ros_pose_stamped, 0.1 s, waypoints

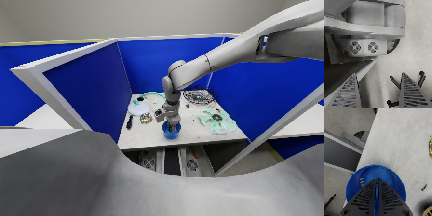R 121 9 40, 0 0 -100, 88 48 0, 7. L -179 279 -78, 16 0 -99, -99 0 -16, 119. Base. Head 4 42. Camera -241 28 556, 75 7 -66, 6 -100 -3
right_pose: {position: {x: 0.1208, y: 0.0093, z: 0.0403}, orientation: {x: 0.509, y: 0.861, z: 0.000, w: 0.002}}
right_gripper: {position: 0.0071}
left_pose: {position: {x: -0.1787, y: 0.2790, z: -0.0778}, orientation: {x: -0.704, y: 0.706, z: -0.055, w: 0.058}}
left_gripper: {position: 0.1187}
base: {forward: 0.0000, left: 0.0000, turn_left: 0.000}
head: {pan: 0.075, tilt: 0.729}

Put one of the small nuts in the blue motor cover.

right_pose: {position: {x: 0.1199, y: 0.0102, z: 0.0311}, orientation: {x: 0.507, y: 0.862, z: 0.004, w: 0.004}}
right_gripper: {position: 0.0193}
left_pose: {position: {x: -0.1783, y: 0.2777, z: -0.0776}, orientation: {x: -0.703, y: 0.706, z: -0.060, w: 0.057}}
base: {forward: -0.0006, left: -0.0001, turn_left: 0.001}
head: {pan: 0.075, tilt: 0.727}
